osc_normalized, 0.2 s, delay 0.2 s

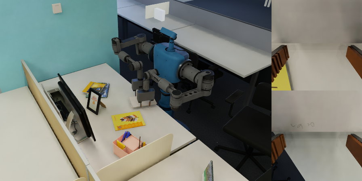R 208 -122 40, 0 0 -100, 94 -33 0, 68. L 261 34 39, -1 -3 -100, -95 33 0, 67. Camera 1211 1300 1269, -46 -68 -56, -83 56 0

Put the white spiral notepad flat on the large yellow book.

[0.205, 0.104, -0.011, 0.049, -0.019, 0.006, -1.00, 0.205, 0.108, -0.001, 0.016, -0.009, 0.021, -1.00]
